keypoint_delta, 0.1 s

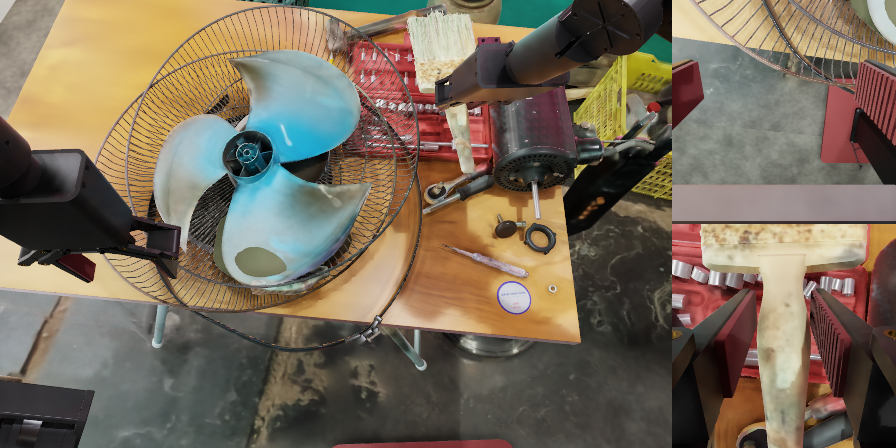R 195 544 443, -2 87 49, 100 0 6, 33. L -219 512 165, 2 100 0, 100 -2 5, 86. Camera 643, 3 91 41, 100 -3 0

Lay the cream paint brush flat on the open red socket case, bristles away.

R500515499535500502470500498 L502501500
